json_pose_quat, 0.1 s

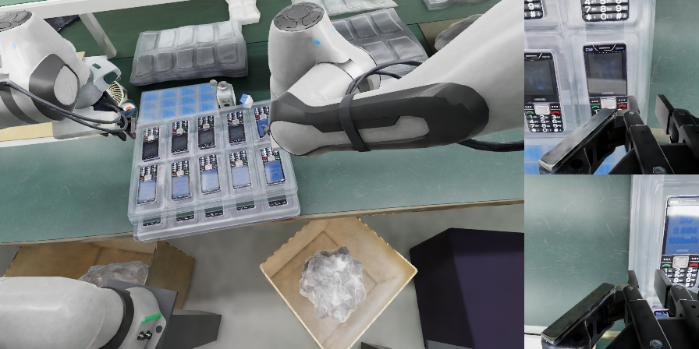R 456 54 147, 6 3 -100, -32 95 1, 24. L 434 508 148, 7 2 -100, -31 95 0, 24. Camera 74 13 705, 45 16 -88, 17 -98 -9
{"right": {"position": [0.456, 0.054, 0.147], "rotation": [0.033, -0.161, 0.986, 0.009], "gripper": 0.024}, "left": {"position": [0.434, 0.508, 0.148], "rotation": [0.038, -0.155, 0.987, 0.004], "gripper": 0.024}}

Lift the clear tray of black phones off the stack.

{"right": {"position": [0.457, 0.055, 0.148], "rotation": [0.043, -0.158, 0.987, 0.006]}, "left": {"position": [0.434, 0.510, 0.146], "rotation": [0.039, -0.158, 0.987, 0.008]}}
